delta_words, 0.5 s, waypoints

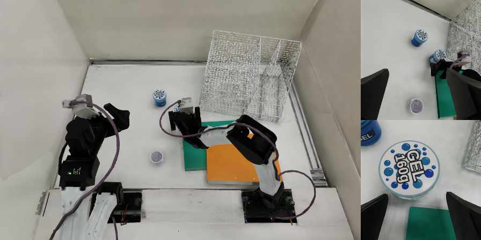R 9 916 550, -15 41 90, 98 -3 17, 88. L -231 654 401, 11 25 96, 88 -48 2, 88. Camera 953, -1 86 51, 100 1 0

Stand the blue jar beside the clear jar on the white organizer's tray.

R left 13 down 1 away 36 tipaway 1 ccw 1 tipleft 1
